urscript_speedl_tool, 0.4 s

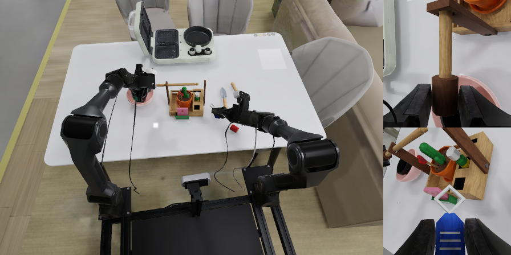R 105 747 502, -69 50 53, 69 68 25, 24. L -198 737 638, 27 80 54, -2 56 -83, 24. Camera 885, -1 87 50, 100 1 0

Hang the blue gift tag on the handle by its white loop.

speedl(in_tool([0.047, -0.032, 0.055, 0.26, 0.16, 0.63]), a=5) # right
rq_move(202) # right
speedl(in_tool([0.000, 0.000, 0.000, 0.00, 0.00, 0.00]), a=5) # left
rq_move(217) # left
